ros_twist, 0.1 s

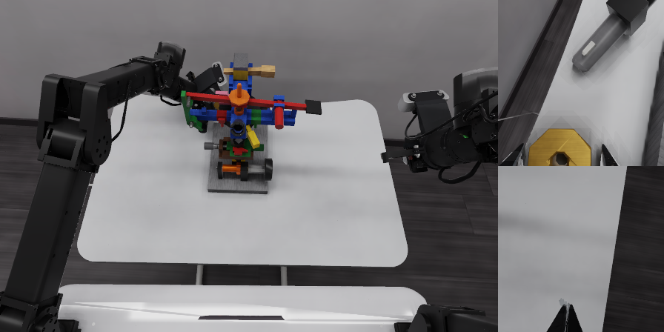R 305 -308 190, 38 5 -92, 14 -99 0, 0. L 554 63 16, 20 -68 -71, -96 -29 0, 51. Camera 0 -1 700, 48 -2 -88, 1 -100 3

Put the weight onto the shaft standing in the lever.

right_twist: {linear: {x: 0.000, y: 0.000, z: 0.000}, angular: {x: 0.00, y: 0.00, z: 0.00}}
right_gripper: {position: 0.000}
left_twist: {linear: {x: 0.000, y: 0.000, z: 0.000}, angular: {x: 0.00, y: 0.00, z: 0.00}}
left_gripper: {position: 0.009}
